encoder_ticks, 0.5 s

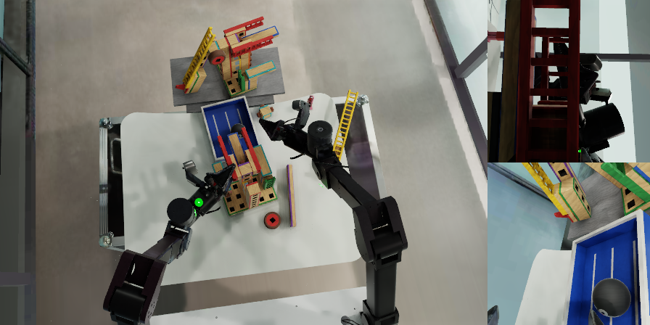R joints 8 127 80 28 -34 50, 566 -98 164, 67 68 -30, 16 -52 -84, 53. L joints -24 118 49 69 25 -90, 433 15 195, 65 -76 -1, 1 0 100, 31. Camera 150 25 1200, 29 -4 -96, -13 -99 0
2144,3494,2956,2371,1666,2622,53,1771,3389,2608,2832,2334,1028,31

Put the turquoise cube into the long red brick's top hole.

2194,3678,3351,1856,2016,2090,73,1771,3389,2608,2832,2334,1028,16
